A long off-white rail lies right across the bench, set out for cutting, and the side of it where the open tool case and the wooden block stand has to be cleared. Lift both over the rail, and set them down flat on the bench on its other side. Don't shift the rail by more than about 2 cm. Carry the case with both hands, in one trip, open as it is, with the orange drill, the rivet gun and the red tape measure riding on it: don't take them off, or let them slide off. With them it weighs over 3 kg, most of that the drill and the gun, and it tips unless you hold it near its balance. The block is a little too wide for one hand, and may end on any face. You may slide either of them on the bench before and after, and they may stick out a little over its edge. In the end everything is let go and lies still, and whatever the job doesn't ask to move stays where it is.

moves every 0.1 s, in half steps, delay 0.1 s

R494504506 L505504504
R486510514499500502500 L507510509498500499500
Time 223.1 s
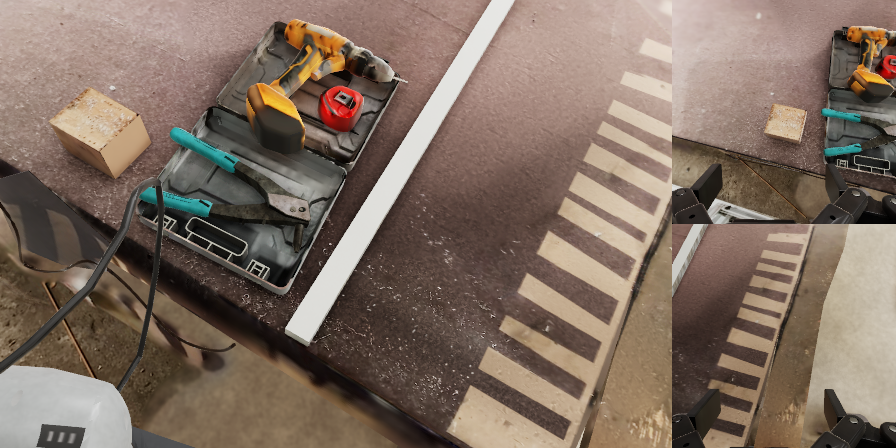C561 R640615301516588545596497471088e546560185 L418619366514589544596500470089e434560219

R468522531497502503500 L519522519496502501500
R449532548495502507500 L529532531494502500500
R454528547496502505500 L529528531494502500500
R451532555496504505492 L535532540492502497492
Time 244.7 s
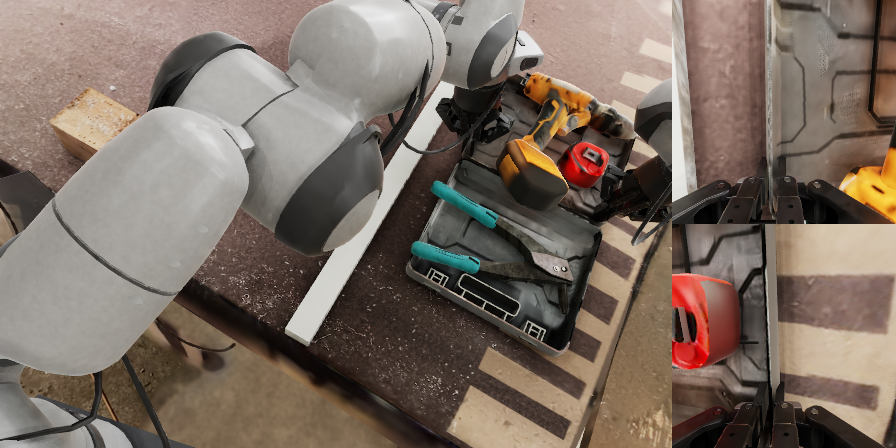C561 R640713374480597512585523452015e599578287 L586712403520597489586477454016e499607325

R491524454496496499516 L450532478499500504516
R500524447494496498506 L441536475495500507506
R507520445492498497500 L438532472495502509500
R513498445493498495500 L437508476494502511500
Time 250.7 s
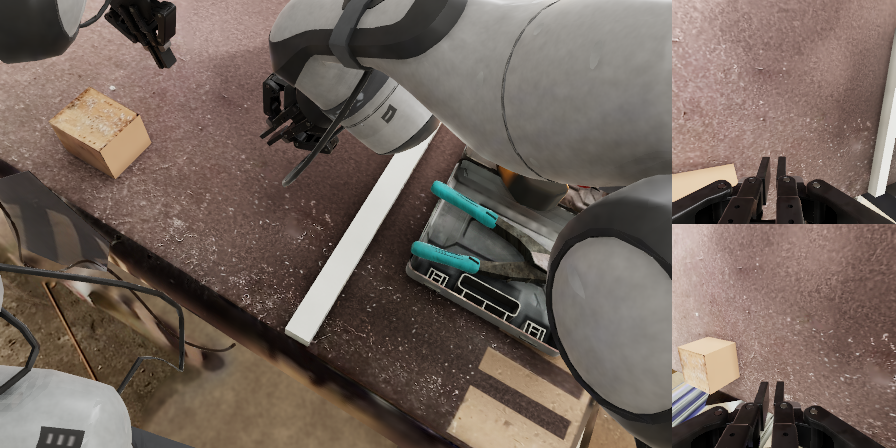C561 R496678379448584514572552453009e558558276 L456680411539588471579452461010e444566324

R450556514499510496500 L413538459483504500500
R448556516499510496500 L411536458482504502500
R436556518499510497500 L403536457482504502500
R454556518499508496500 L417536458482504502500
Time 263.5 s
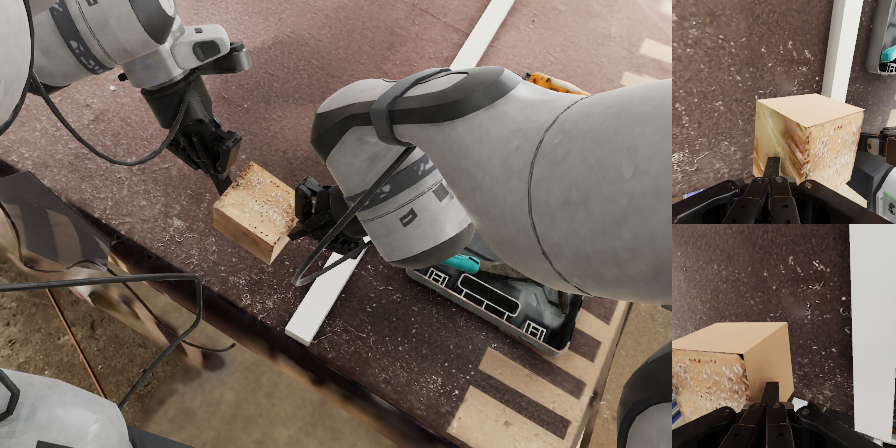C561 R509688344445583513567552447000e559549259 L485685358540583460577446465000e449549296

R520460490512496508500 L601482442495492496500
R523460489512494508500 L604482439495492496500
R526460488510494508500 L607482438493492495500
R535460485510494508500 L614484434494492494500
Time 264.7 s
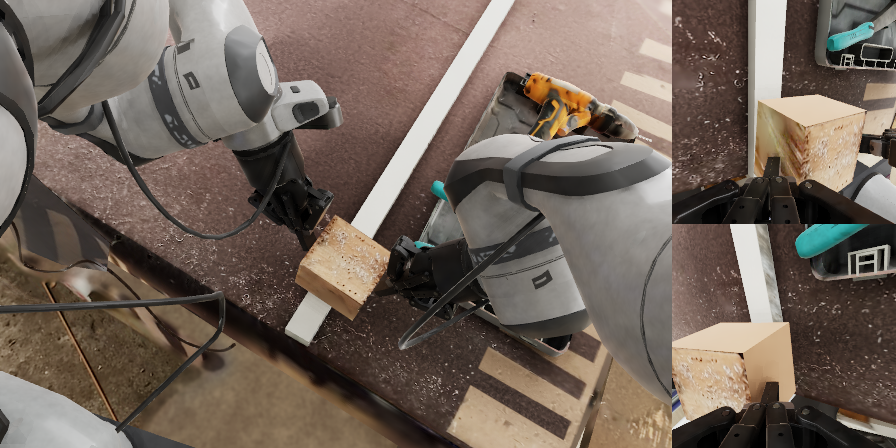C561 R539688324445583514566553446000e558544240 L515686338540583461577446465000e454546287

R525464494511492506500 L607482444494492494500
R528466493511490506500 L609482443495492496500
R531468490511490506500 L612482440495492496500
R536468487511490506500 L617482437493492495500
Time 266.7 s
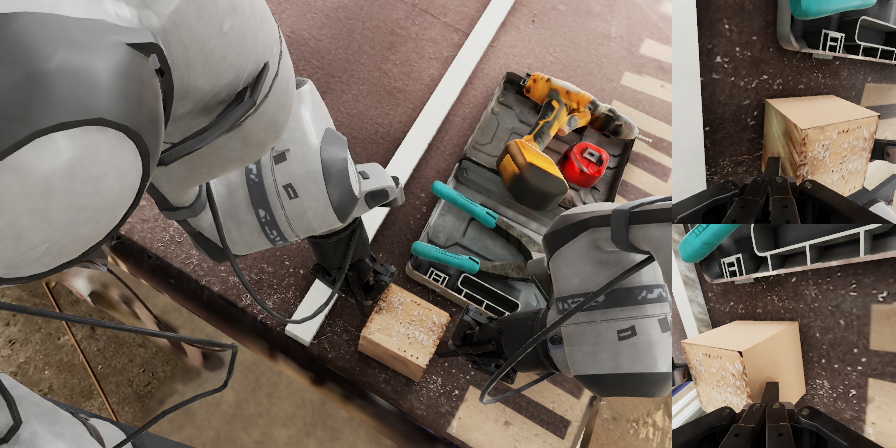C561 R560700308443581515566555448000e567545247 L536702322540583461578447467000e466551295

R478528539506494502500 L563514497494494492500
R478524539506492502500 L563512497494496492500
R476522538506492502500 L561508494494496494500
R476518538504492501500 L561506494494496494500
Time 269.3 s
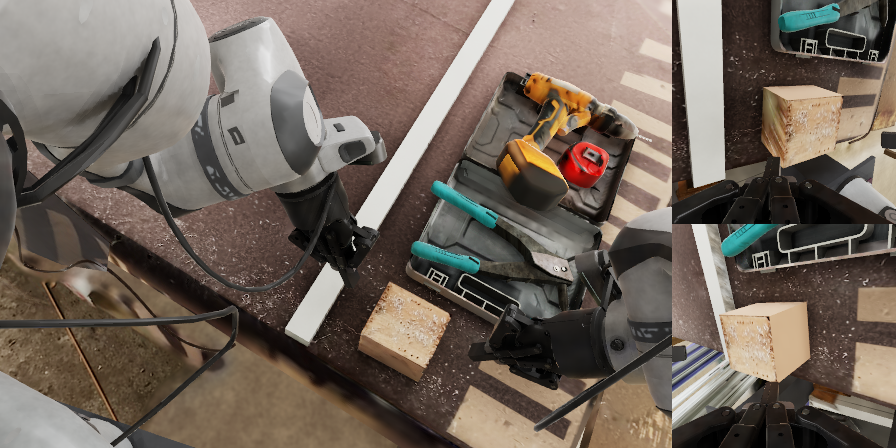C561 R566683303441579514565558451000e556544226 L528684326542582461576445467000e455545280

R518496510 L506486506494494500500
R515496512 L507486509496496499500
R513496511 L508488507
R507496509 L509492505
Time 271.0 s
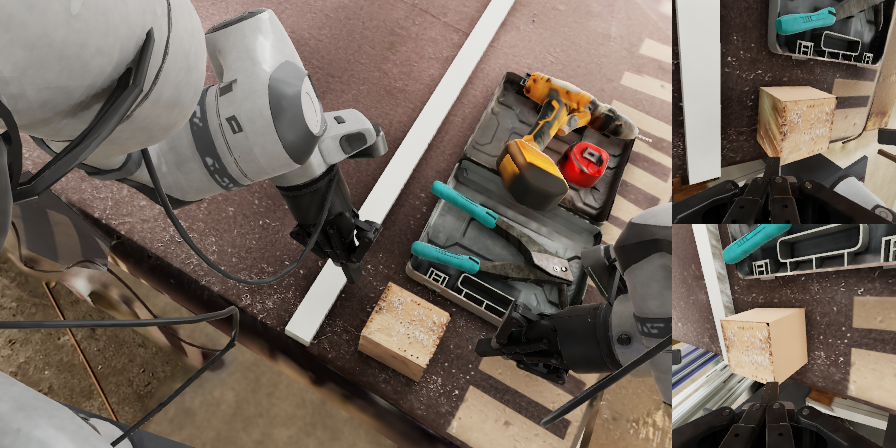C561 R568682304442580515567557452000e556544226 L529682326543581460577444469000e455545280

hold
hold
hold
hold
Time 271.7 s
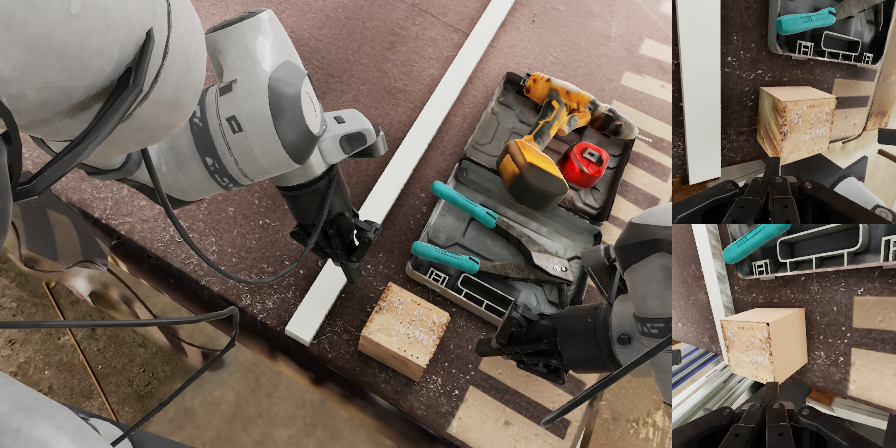C561 R568682304442580515567557452000e556544226 L529682326543581460577444469000e455545280

done
